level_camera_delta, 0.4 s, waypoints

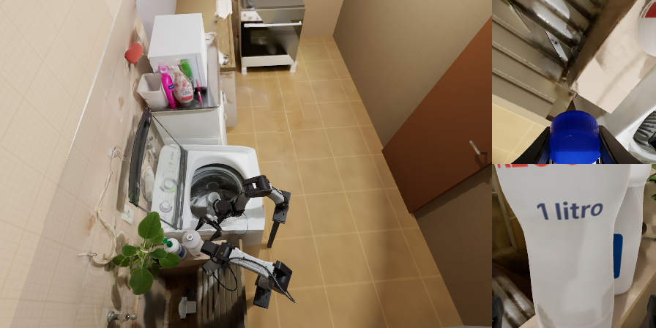R -230 1343 377, -65 8 -76, -76 4 65, 97. L -121 1304 245, -13 99 9, -67 -16 73, 30. Camera 1939, 0 85 52, 100 0 0

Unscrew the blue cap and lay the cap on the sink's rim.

R530431618512521493501 L479581550502513507485
